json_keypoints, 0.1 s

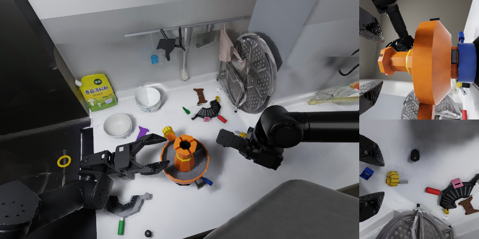R 441 -273 68, 56 -30 -77, 59 -52 62, 50. L 417 47 194, -13 -97 21, 99 -13 0, 71. Camera 143 81 766, 54 -15 -83, -26 -97 0
{"right": {"points": [374.2, -236.8, 161.1, 420.9, -254.7, 46.6, 461.7, -290.6, 90.0]}, "left": {"points": [432.1, 163.6, 169.0, 461.5, 41.2, 193.6, 371.7, 53.2, 193.7]}}

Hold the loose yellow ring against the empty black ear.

{"right": {"points": [373.8, -237.1, 159.9, 420.6, -255.2, 45.7, 460.9, -290.3, 88.1]}, "left": {"points": [432.1, 163.6, 169.2, 461.4, 41.2, 193.7, 371.8, 53.2, 193.8]}}
